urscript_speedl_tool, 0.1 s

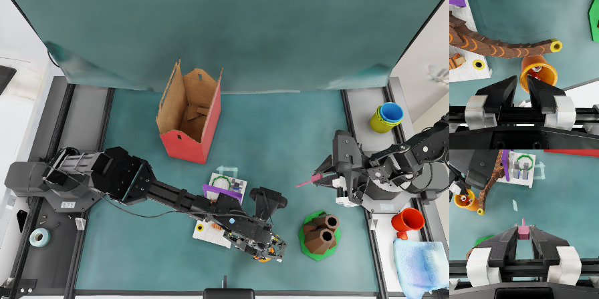R 227 699 245, -61 79 9, 13 -1 99, 15. L 72 835 100, 7 100 -2, 93 -7 -36, 14. Camera 906, -1 91 42, 100 1 0

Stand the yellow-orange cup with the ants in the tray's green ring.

speedl(in_tool([0.000, 0.000, 0.000, 0.00, 0.00, 0.00]), a=5) # right
rq_move(255) # right
speedl(in_tool([0.001, -0.001, 0.016, 0.00, 0.00, 0.00]), a=5) # left
rq_move(201) # left
